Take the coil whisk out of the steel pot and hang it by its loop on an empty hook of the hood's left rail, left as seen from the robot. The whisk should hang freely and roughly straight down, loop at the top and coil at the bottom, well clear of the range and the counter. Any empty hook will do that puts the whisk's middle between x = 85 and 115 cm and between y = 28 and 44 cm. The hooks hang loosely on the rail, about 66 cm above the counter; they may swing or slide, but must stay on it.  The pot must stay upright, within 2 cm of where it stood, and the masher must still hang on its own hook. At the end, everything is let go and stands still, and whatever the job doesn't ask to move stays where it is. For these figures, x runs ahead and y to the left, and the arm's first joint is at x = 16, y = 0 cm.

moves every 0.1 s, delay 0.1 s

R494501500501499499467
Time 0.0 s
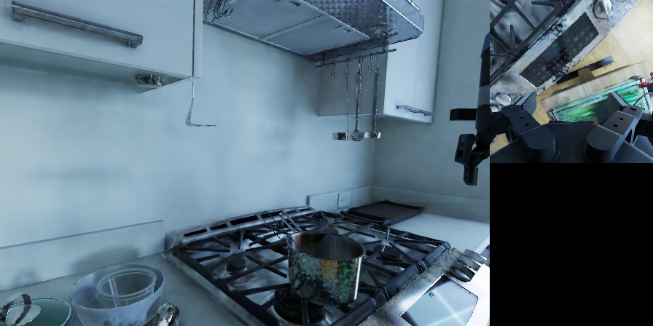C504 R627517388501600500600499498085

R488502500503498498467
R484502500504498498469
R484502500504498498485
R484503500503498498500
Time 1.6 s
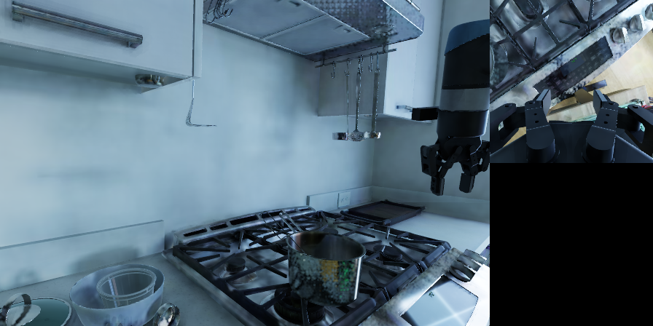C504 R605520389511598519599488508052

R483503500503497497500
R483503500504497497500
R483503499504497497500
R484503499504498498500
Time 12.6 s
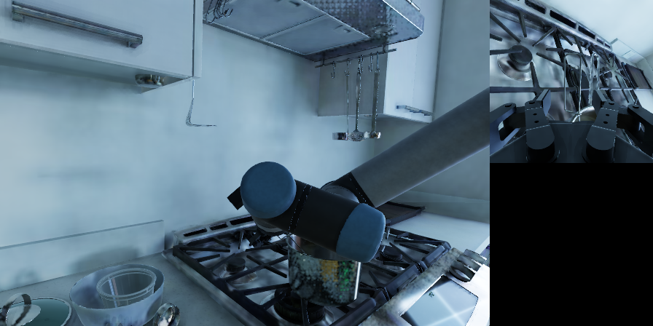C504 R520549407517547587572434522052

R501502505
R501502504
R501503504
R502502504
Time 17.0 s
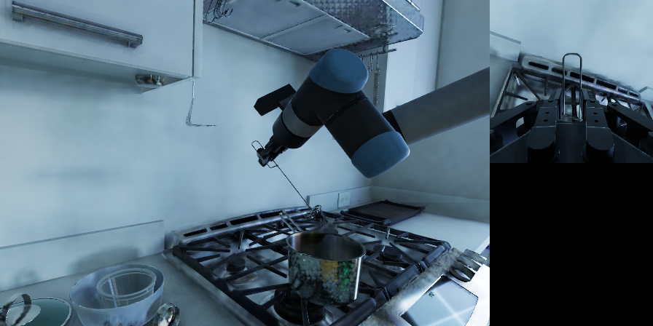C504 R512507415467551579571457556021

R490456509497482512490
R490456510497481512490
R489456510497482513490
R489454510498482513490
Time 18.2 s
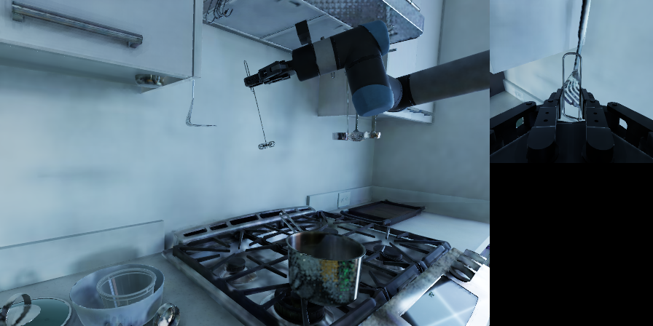C504 R500460425408527527526491596021

R489458510497482512490
R489459510496482512490
R489459510496482512490
R489459511497481512490
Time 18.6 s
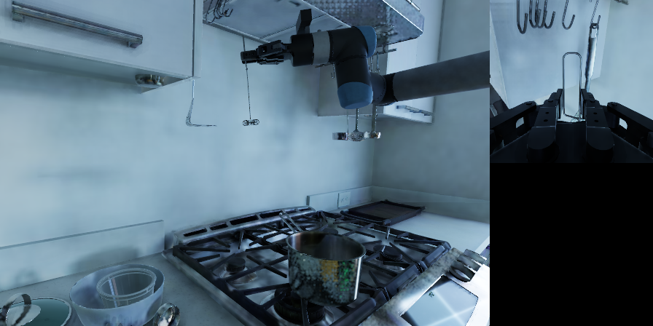C504 R496444429401513503503497600021

R490459511497482512490
R494474507498488508490
R497492503498495503490
R499502501
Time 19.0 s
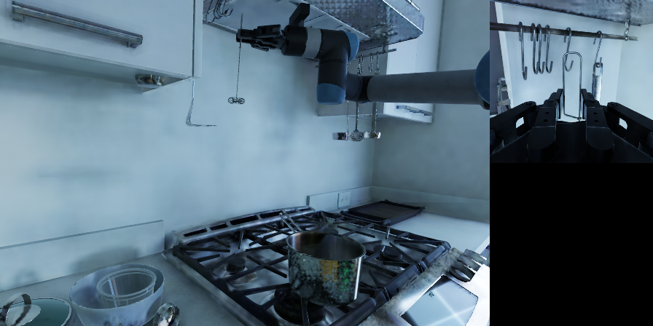C504 R493431432401500484484500599021

hold
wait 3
R494501500
R488501500
R483501500
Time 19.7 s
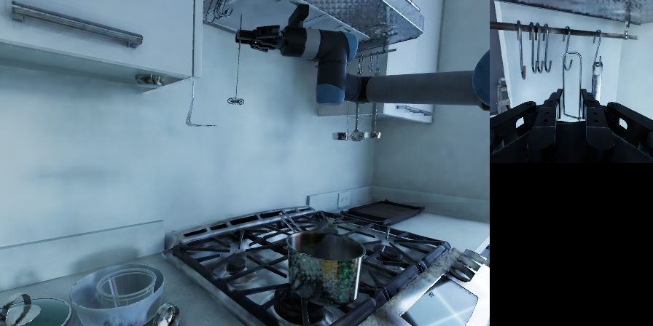C504 R492431432401500484484500599021

R482501500
R486501499
R486501499
R485501498
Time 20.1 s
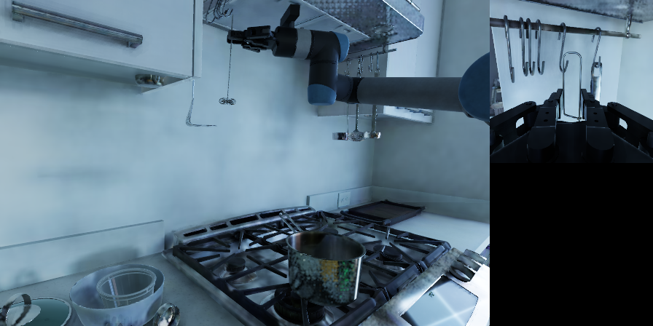C504 R487432433401500484484500599021

R482500498
R482501498
R485501499
R487501495
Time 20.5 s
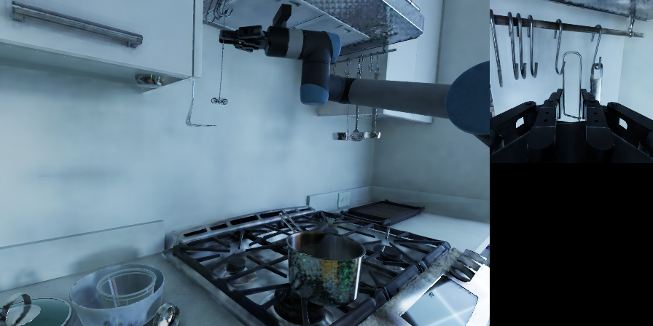C504 R481432433401500484484500599021

R488500491
R488500488
R489500490
R490501491
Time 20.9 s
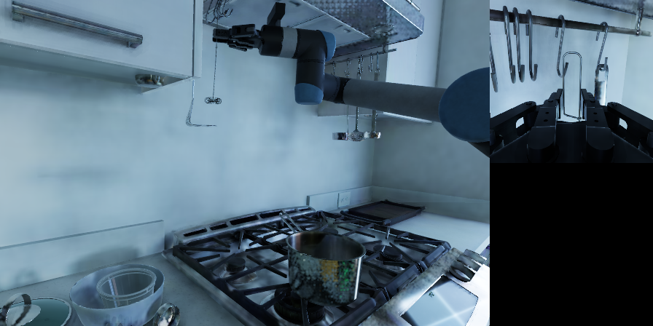C504 R477432430401500484484500599021

R491502492
R491502492
R492502492
R494501494
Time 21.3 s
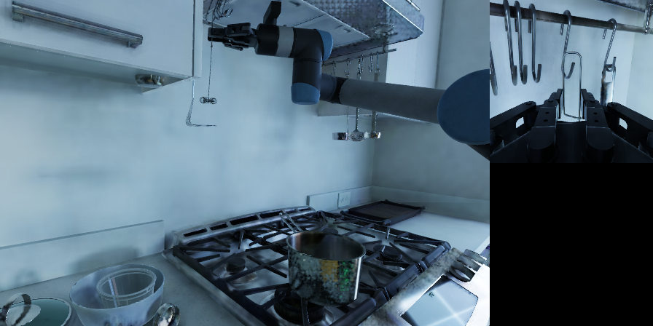C504 R474432428401500484484500599021

R497503496
R498505497
R498507497
R498503496
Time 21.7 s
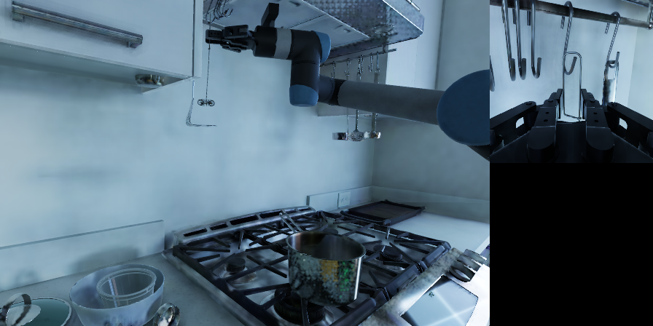C504 R473434428401500484484501599021

R499501496
R499501495
R499501495
R499499495
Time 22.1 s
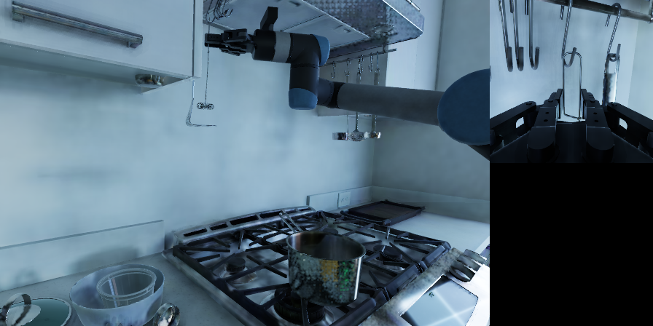C504 R473436428401500484484501599021

R500498495
R500499495
R499499495
R499498495
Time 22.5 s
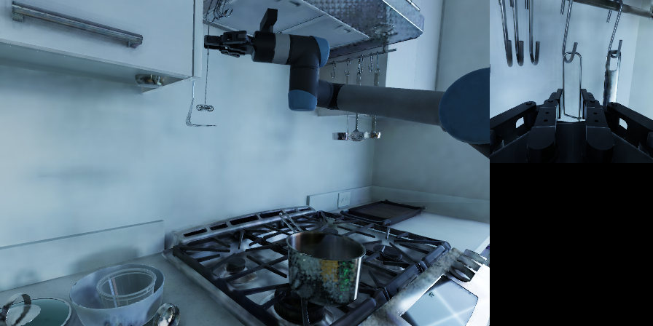C504 R473437427401500484484501599021

R499499495
R499500496
R500499496
R500498496
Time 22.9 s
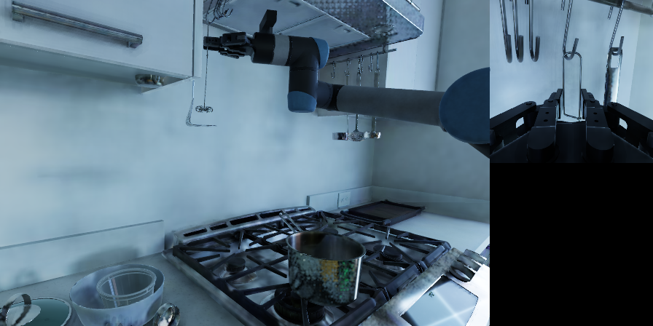C504 R472438427401500484484501599021

R500499496
R500498496
R499499495
R499498495
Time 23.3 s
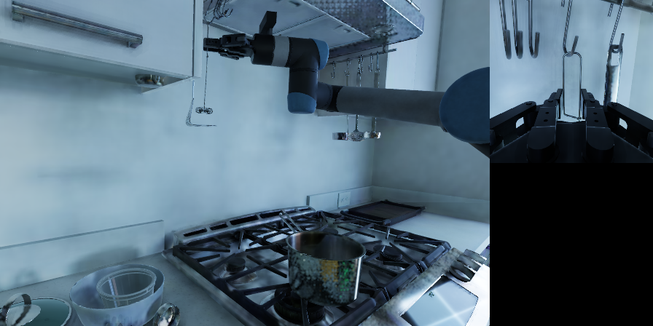C504 R472439427401500484484501599021

R500498495
R500498496
R500498497
R499498497
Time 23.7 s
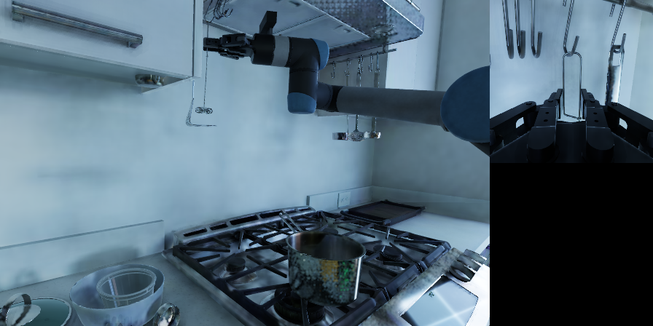C504 R472439427401500484484500599021

R499499497
R500499498
hold
hold
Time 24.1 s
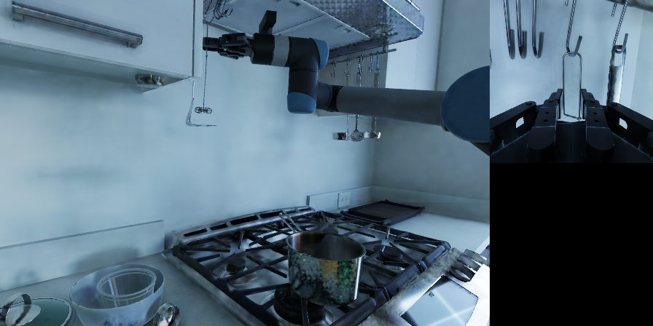C504 R472439426401500484484500599021

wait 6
R500500500500500500531
R500500500500500500531
R500500500500500500531
R500500500500500500521
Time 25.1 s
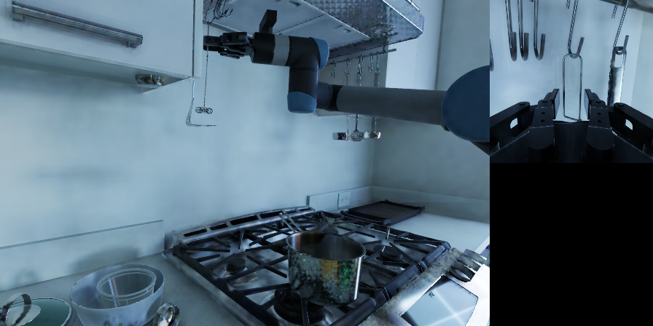C504 R472438426401500484484500599037

R501500500500500500508
R502500500
R507500501
R513500503
